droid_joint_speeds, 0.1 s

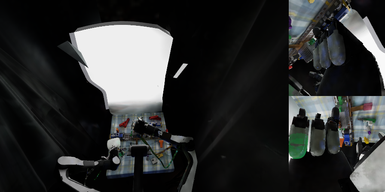R joints 5 -92 74 -28 -69 -47, 435 -38 167, -46 -1 -89, -84 -32 44, 90, tips 48 137 67, 57 20 76, 27 85 -6, 44 78 -15, 57 75 -29. L joints 39 -61 33 97 76 -64, 378 163 51, 27 -56 -78, 93 35 7, 68, tips 35 -119 75, 40 -28 83, 19 -77 4, 34 -75 -9, 48 -74 -22. Camera -47 -45 1183, 64 0 -77, -3 -100 -3

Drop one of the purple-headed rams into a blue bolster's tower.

[0.00, 0.00, 0.00, 0.00, 0.00, 0.00, 0.00, 0.000, 0.000, 0.000, 0.000, 0.000, 0.000, 0.000, 0.000, 0.000, 0.000, 0.000, 0.000, 0.000, 0.000, 0.000, 0.09, -0.11, 0.06, 0.05, 0.06, -0.06, 0.32, 0.000, 0.000, 0.000, 0.000, 0.000, 0.000, 0.000, 0.000, 0.000, 0.000, 0.000, 0.000, 0.000, 0.000, 0.000]
